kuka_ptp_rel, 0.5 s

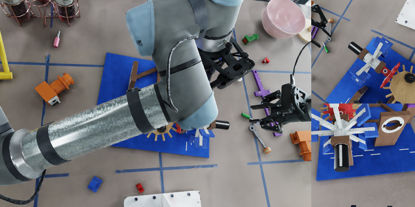R joints 34 -96 116 -40 112 3, 353 -304 155, 16 43 -89, 96 -29 4, 48. L joints -35 -148 -97 -80 -125 -279, 412 -67 300, -8 -27 -96, -47 86 -20, 30. Camera 152 199 850, 32 -22 -92, -8 -98 20

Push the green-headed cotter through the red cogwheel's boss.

R: PTP_REL {A1 1.24, A2 13.50, A3 -8.50, A4 -45.60, A5 0.64, A6 -3.74}
R: GRIP(47.9)
L: PTP_REL {A1 -1.97, A2 -0.41, A3 8.42, A4 -18.30, A5 -6.43, A6 -31.03}
